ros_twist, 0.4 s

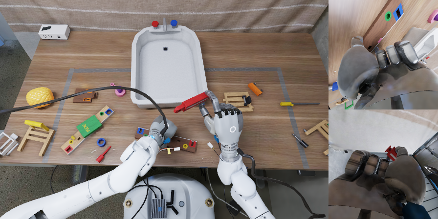R 509 -118 246, 93 36 -3, -16 34 -93, 26, tips -48 -144 233, -47 -179 233, -20 -142 134, 1 -143 131, 21 -149 123. L 444 12 13, 6 24 -97, 96 -27 -1, 46, tips -69 139 220, -69 196 221, -32 149 122, -11 151 120, 9 156 112. Camera 158 9 845, 46 1 -89, -1 -100 -1

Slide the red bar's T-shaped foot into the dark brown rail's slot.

right_twist: {linear: {x: 0.000, y: 0.000, z: 0.000}, angular: {x: 0.00, y: 0.00, z: 0.00}}
right_gripper: {position: 0.000}
right_thumb: {thumb_x: 0.000, thumb_y: 0.000, thumb_z: 0.000}
right_index: {index_x: 0.000, index_y: 0.000, index_z: 0.000}
right_middle: {middle_x: 0.000, middle_y: 0.000, middle_z: 0.000}
right_ring: {ring_x: 0.000, ring_y: 0.000, ring_z: 0.000}
right_little: {little_x: 0.000, little_y: 0.000, little_z: 0.000}
left_twist: {linear: {x: -0.018, y: -0.002, z: 0.038}, angular: {x: 0.00, y: 0.00, z: -0.63}}
left_gripper: {position: 0.000}
left_thumb: {thumb_x: 0.000, thumb_y: 0.000, thumb_z: 0.000}
left_index: {index_x: 0.000, index_y: 0.000, index_z: 0.000}
left_middle: {middle_x: 0.000, middle_y: 0.000, middle_z: 0.000}
left_ring: {ring_x: 0.000, ring_y: 0.000, ring_z: 0.000}
left_little: {little_x: 0.000, little_y: 0.000, little_z: 0.000}
